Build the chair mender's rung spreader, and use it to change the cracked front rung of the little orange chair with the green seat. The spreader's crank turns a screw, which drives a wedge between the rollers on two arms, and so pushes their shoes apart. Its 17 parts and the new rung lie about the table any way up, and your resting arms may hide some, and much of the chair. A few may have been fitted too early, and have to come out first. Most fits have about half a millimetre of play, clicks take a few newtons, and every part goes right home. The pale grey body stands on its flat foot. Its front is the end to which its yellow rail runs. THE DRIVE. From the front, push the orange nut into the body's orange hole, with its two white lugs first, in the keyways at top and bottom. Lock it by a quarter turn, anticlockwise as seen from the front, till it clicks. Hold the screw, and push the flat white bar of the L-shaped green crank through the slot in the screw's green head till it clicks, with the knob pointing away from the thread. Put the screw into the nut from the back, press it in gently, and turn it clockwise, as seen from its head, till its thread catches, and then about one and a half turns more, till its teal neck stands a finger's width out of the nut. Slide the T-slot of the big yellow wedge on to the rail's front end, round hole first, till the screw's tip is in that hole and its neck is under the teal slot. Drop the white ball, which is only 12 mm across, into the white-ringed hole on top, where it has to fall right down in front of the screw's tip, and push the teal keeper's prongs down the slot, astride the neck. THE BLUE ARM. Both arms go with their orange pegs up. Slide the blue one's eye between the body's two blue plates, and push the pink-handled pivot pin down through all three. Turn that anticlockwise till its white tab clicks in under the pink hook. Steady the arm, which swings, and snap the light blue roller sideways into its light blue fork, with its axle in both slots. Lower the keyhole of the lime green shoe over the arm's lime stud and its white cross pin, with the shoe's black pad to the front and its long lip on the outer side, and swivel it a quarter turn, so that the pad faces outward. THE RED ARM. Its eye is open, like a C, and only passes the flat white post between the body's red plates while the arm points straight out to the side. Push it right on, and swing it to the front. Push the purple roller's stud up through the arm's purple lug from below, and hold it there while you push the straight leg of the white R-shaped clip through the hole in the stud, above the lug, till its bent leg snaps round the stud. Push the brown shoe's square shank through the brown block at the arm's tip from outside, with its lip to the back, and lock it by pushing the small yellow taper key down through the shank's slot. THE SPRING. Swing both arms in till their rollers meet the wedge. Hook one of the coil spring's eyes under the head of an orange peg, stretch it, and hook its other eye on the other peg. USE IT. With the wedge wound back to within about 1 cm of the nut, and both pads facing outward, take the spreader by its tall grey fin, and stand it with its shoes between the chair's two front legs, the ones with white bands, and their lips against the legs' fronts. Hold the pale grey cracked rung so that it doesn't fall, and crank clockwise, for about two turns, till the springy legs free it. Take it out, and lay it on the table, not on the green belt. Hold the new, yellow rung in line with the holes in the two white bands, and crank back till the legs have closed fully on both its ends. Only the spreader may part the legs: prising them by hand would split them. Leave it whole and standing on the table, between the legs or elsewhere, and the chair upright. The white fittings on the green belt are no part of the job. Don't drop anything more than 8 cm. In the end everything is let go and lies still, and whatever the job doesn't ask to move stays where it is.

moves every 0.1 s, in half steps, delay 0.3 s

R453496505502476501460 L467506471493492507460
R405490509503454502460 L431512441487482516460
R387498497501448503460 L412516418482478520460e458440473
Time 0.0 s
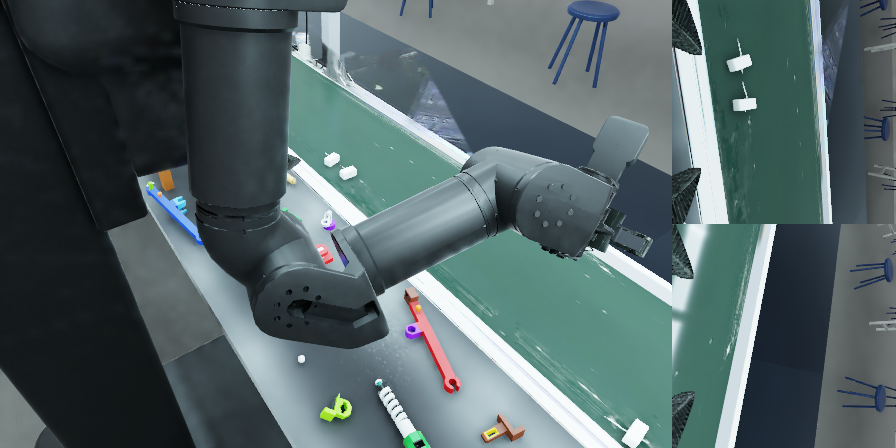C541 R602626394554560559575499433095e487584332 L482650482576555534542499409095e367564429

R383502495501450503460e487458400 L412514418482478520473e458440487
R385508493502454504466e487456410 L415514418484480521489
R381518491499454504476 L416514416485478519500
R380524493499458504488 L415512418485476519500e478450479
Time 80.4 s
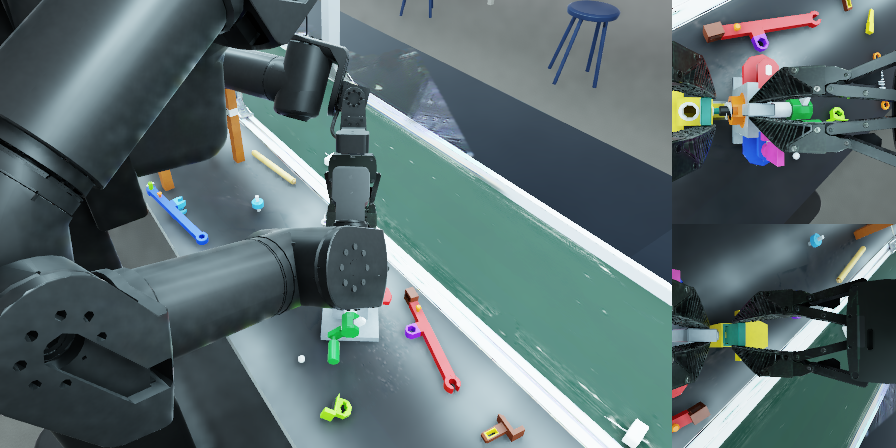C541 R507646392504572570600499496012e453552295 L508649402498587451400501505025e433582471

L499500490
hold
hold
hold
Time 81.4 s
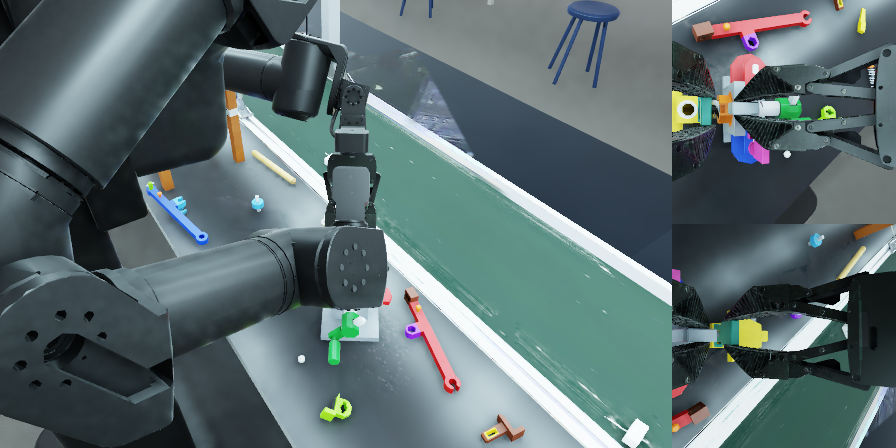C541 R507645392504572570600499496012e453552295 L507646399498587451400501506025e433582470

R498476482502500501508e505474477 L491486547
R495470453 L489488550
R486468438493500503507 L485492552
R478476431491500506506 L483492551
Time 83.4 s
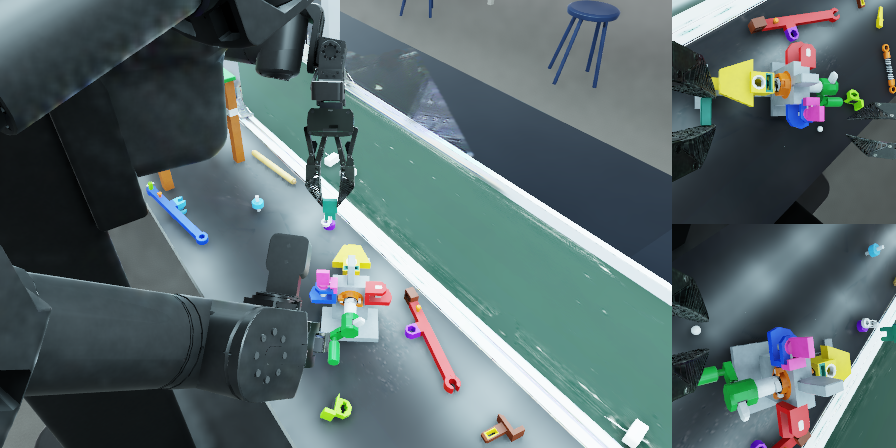C541 R488657363510579560599500483026e445535290 L499639422498587451400501506026e420575485

R491518485497500501500
R491518485
R491518485
R493516486497502501500
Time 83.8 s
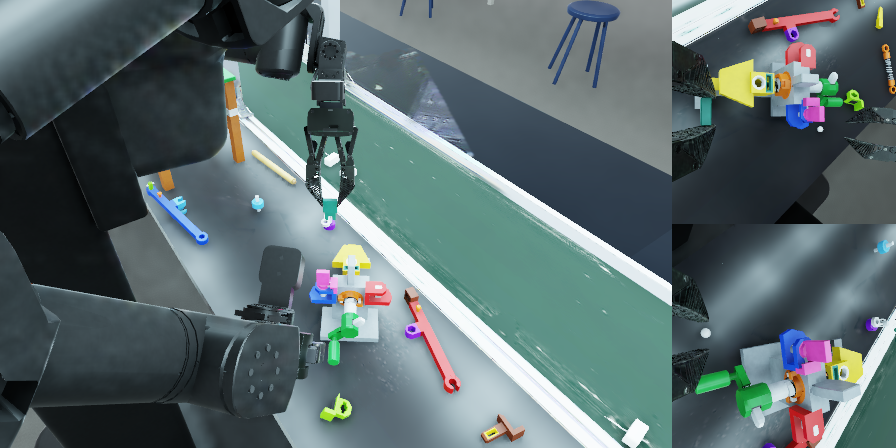C541 R486660362511579560598500482026e446536290 L499638422498587451400501506026e420575485

R495510489
R496506492
R496506492
R496506492
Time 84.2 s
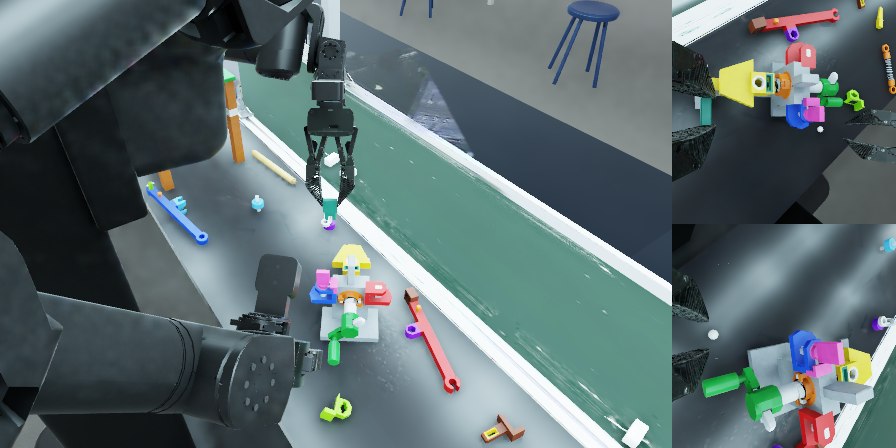C541 R485662360512580559598500481026e446537290 L499638422498587451400501506026e420575485

R496504492
R499504494
R499502494
R498502496
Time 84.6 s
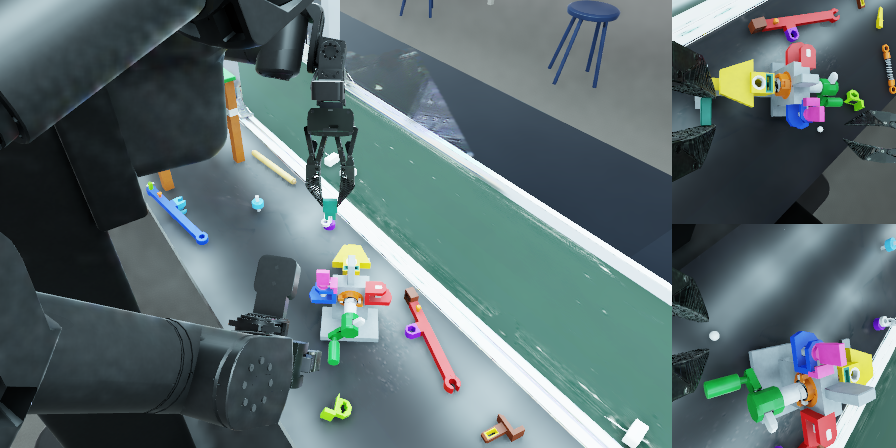C541 R485663360512580559598500481026e446537290 L499638422498587451400501506026e420575485

hold
hold
hold
hold
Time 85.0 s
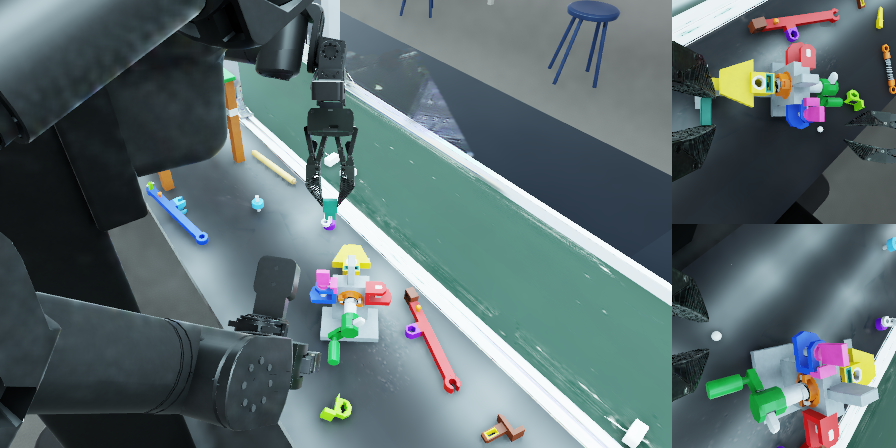C541 R485663360512580559598500481026e446537290 L499638422498587451400501506026e420575485

R503516509497500501500
R505528518
R508526527
R507520519
R505516515e514518500
R503516514e516516498
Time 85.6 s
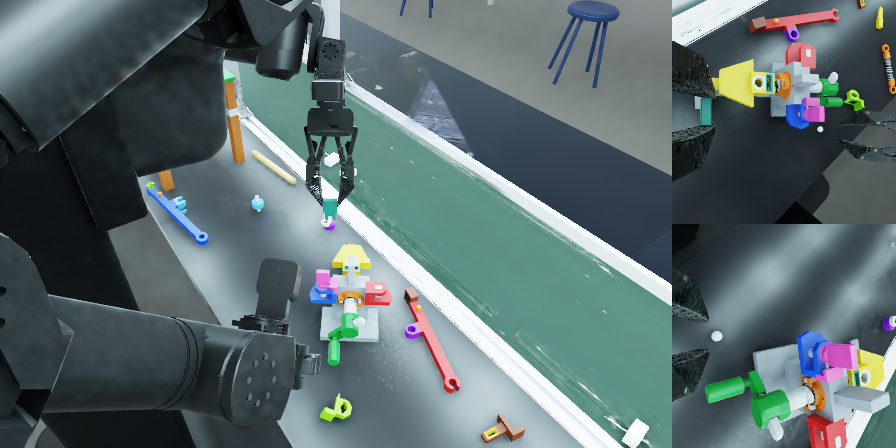C541 R485667361512581557598500481026e447540291 L499638422498587451400501506026e420575485

R503514514
R504512512
R504512512
R504512512
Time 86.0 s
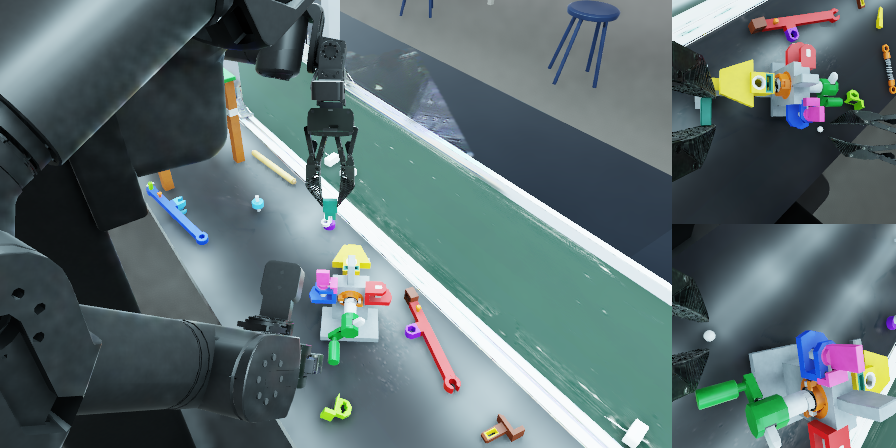C541 R486670363512581557598500481026e449544292 L499638422498587451400501506026e420575485

R503508509
R503504507
R502500504
hold
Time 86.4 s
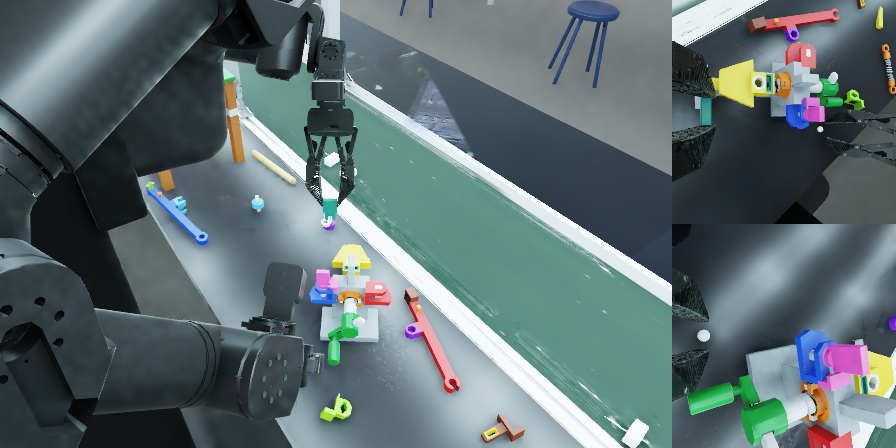C541 R486672365511581557598500481026e449546293 L499638422498587451400501506026e420575485

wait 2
R501502503
R501504503
R500506500
R500504500
R499504502
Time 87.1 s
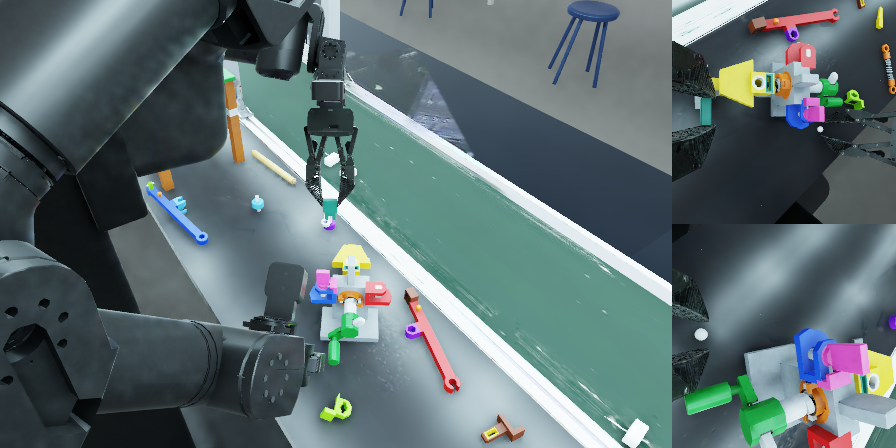C541 R486673366512581558598500481026e449547293 L499638422498587451400501506026e420575485

R501504503
R501502503e512500493
R499498502e512498493
R498498499499498502473
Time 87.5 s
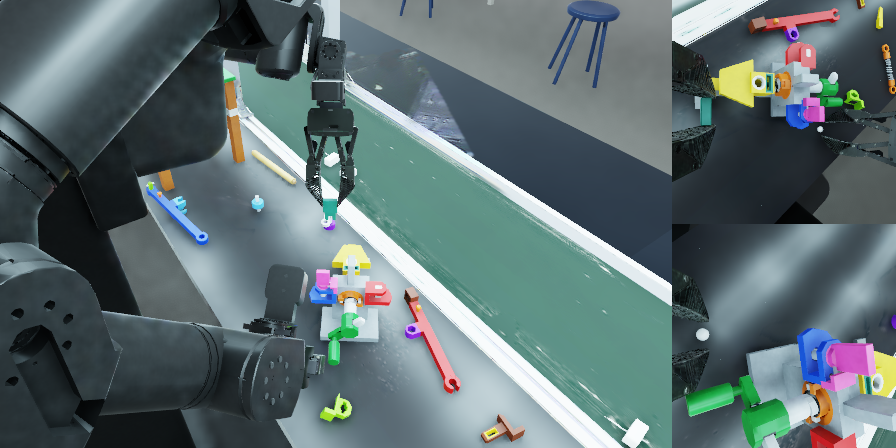C541 R486674365512581557598500481026e450547294 L499638422498587451400501506026e420575485

R500498500500498500473
R500500500500498500482
R498500499500500500490
R498500499500500500490
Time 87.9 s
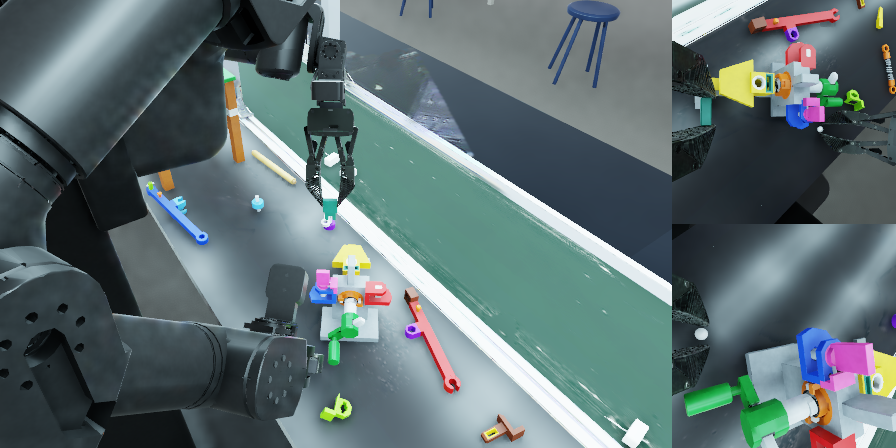C541 R486674366511581557598500481015e451547293 L499638422498587451400501506026e420575485

R500500500500500500490
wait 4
R500466500496498499490
R502432501493496500490
R509404504479486498490
R513396502464478496490
